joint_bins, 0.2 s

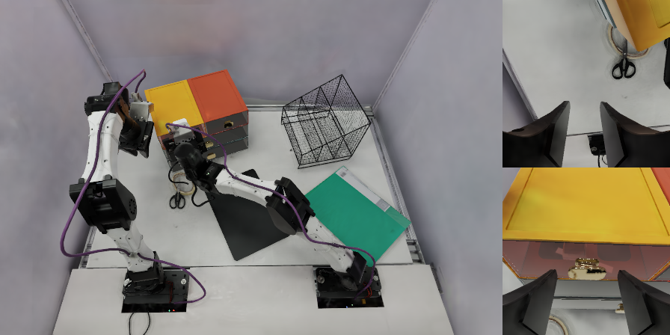R joints 59 144 124 10 39 2, 437 228 192, 93 34 -13, 35 -93 7, 68. L joints 8 107 113 -80 5 17, 365 356 223, 28 -5 -96, -17 -99 0, 32. Camera -162 9 970, 53 -1 -85, -2 -100 0

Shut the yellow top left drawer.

128 128 127 128 128 128 203 128 128 128 129 128 128 91
